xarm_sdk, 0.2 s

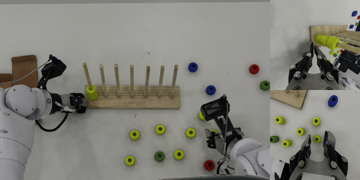R 430 -203 36, 56 18 -81, 30 -95 0, 41. L 544 159 18, 21 -64 -74, -7 -77 64, 0. Camera 190 40 1052, 35 -3 -94, -8 -100 0
right.set_servo_cartesian([430.2, -203.2, 35.9, 180.0, -36.1, 17.7])
right.set_gripper_position(302)
left.set_servo_cartesian([544.3, 158.8, 18.1, 139.1, -11.8, 4.9])
left.set_gripper_position(0)

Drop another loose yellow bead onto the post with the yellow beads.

right.set_servo_cartesian([429.3, -201.9, 21.4, 180.1, -35.9, 17.7])
right.set_gripper_position(307)
